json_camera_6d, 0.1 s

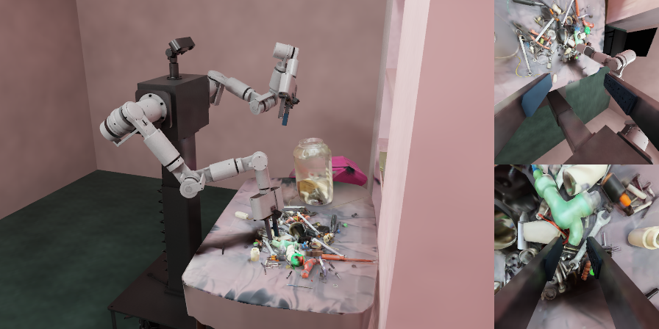R 105 284 1748, 19 97 17, -67 25 -70, 32. L 155 -197 1890, -19 96 -22, -28 -27 -92, 73. Camera 919, 0 -94 -34
{"right": {"position": [0.105, 0.284, 1.748], "rotation": [0.720, -0.013, -0.694, -0.669, 0.254, -0.699], "gripper": 0.032}, "left": {"position": [0.155, -0.197, 1.890], "rotation": [0.939, 0.115, -0.325, -0.285, -0.272, -0.919], "gripper": 0.073}}

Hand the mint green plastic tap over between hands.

{"right": {"position": [0.106, 0.286, 1.747], "rotation": [0.716, -0.012, -0.698, -0.673, 0.255, -0.694], "gripper": 0.032}, "left": {"position": [0.155, -0.197, 1.890], "rotation": [0.939, 0.114, -0.324, -0.285, -0.271, -0.920], "gripper": 0.072}}
